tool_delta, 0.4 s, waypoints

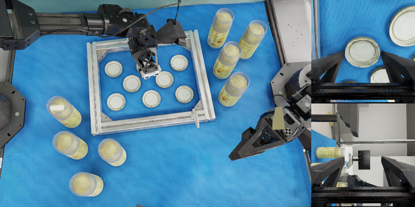R 166 550 79, -80 -1 -60, 1 -100 0, 62. L -46 767 389, -1 100 -1, 35 -1 -94, 62. Camera 784, -1 95 32, 100 1 0

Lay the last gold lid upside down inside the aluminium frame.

R500501501500500500501 L490497440500501500501
